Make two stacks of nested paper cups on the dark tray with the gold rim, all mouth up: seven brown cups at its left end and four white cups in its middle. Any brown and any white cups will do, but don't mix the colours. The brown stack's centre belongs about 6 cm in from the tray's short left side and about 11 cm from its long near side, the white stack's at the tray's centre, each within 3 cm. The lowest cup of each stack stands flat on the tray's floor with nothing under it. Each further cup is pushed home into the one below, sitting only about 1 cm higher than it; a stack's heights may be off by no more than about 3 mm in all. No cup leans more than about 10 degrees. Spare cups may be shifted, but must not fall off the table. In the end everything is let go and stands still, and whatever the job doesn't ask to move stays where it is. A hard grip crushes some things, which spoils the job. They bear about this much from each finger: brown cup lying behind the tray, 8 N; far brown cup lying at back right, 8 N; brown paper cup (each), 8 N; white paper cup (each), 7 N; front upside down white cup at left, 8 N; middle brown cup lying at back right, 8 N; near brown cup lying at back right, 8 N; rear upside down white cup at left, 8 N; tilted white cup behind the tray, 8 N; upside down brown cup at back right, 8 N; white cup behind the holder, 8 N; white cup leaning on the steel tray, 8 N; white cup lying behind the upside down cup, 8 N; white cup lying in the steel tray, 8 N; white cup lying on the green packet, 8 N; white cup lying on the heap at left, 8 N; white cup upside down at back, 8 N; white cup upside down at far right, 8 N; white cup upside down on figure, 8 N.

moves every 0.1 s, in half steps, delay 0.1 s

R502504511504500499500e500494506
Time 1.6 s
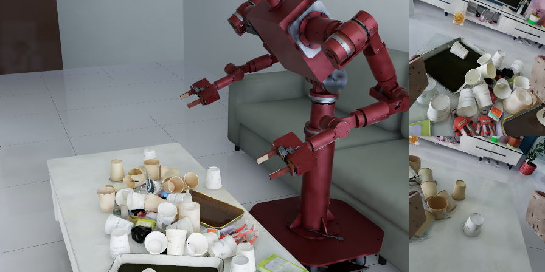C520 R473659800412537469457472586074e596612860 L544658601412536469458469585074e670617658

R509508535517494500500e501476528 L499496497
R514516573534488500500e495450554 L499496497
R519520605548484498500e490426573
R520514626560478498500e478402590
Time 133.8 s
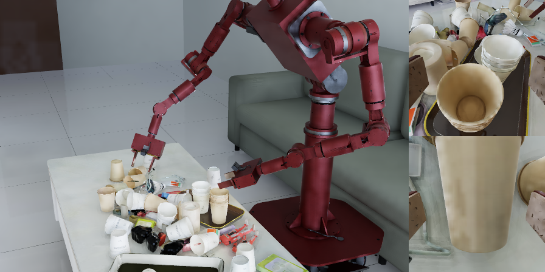C520 R423729759470587460405478524074e496628822 L513697661416544531533496594073e641638627

R492520487
R493520489
R493516489
R495510490
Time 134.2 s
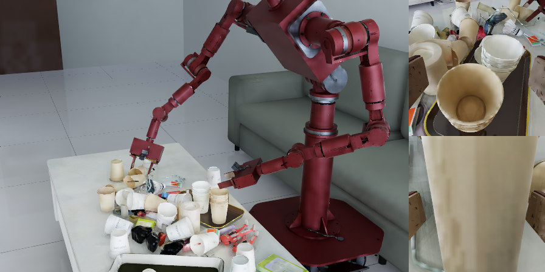C520 R422733757470587460405478523074e495628814 L513697661416544531533496594073e641638627

R496506492
R498504495499500502495
R499500497499500502495
R502500501500500500495
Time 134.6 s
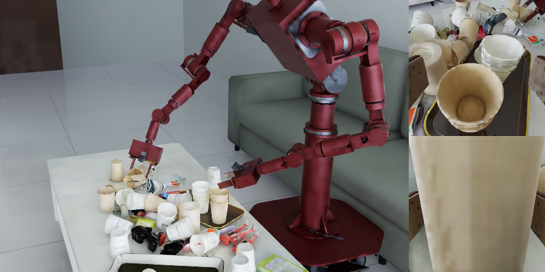C520 R421734756469586460406477524071e494627809 L513697661416544531533496594073e641638627

R500500500500500500495
R500500500500500500495
R500500500500500500495
R500500500500500500495
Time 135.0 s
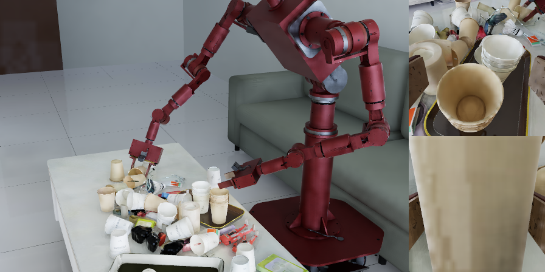C520 R421734755469586459406477524065e494627809 L513697661416544531533496594073e641638627

R500500500500500500495
R500500500500500500495
R500500500500500500495
R500496500500500500509
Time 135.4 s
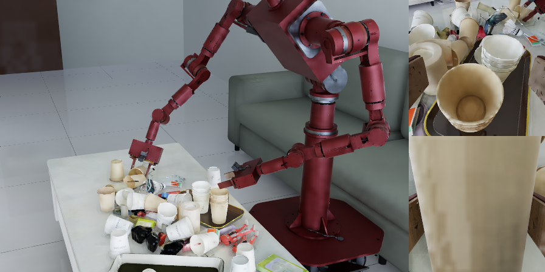C520 R421734755469586459406477524063e494627810 L513697661416544531533496594073e641638627

R500490500
R501484503
R503482503
R502480505
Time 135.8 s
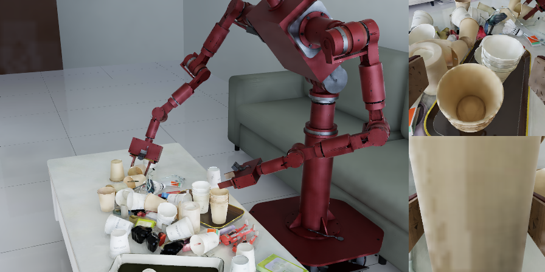C520 R420731755469586459406477525063e495627814 L513697661416544531533496594073e641638627

R502476505
R502476505
R502476505
R501476504
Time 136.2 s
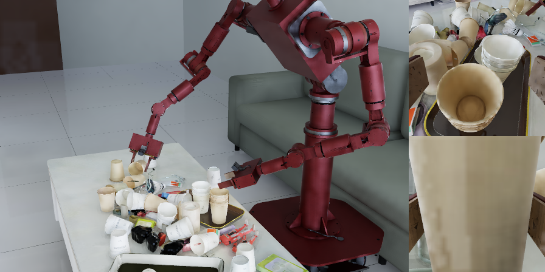C520 R421726756469586459406477524063e495627821 L513697661416544531533496594073e641638627

R499476502
R499476502
R500474500
R499474502
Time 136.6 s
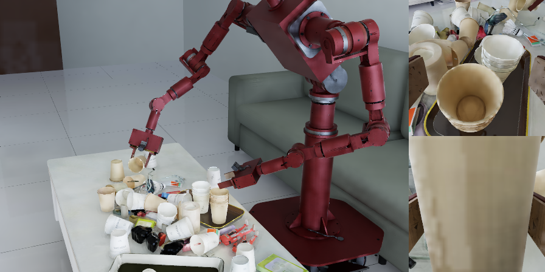C520 R421721756469586459406477524063e494626826 L513697661416544531533496594073e641638627

R499476502
R499476502
R499474502
R499474502
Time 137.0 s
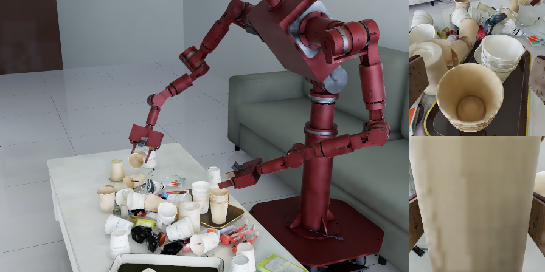C520 R422716756469586459406477524063e493624830 L513697661416544531533496594073e641638627

R499476502
R499476502
R498474499
R497486501
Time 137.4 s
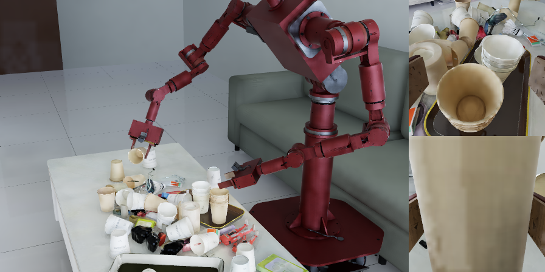C520 R421710756469586459406477524063e492623833 L513697661416544531533496594073e641638627

R499496502
hold
hold
hold
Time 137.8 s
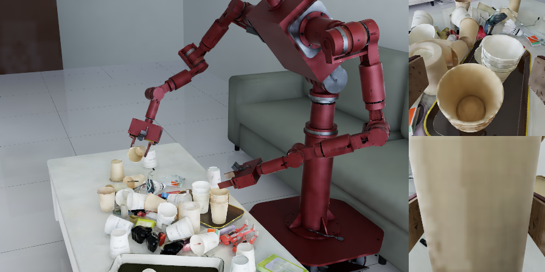C520 R421709756469586459406477524063e492622834 L513697661416544531533496594073e641638628

L489474500512494502500e504500508
L468410495541480511500e508498513
L450342480572466520500e513496517
L450308463587462525500e517496519
L468324454578470524500e515496516
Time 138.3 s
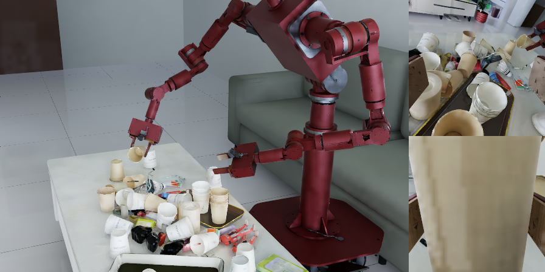C520 R421709756469586459406477524063e492622834 L506674658407524528518463591073e643638630

L485384465549482518500e510496512
L495454485516494508500e504498508
L501494498
hold
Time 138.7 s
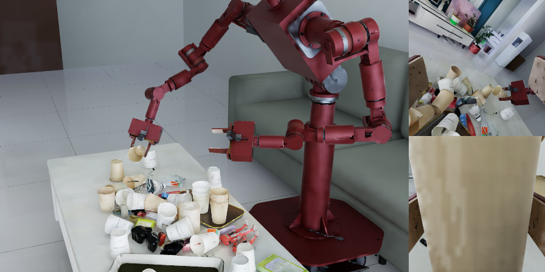C520 R421709756469586459406477524063e492622834 L502653652402506521513438577073e644637632

hold
hold
R517498466496494501500e502506488
R567490375483478500500e516524457
R628466270465460502500e535542421
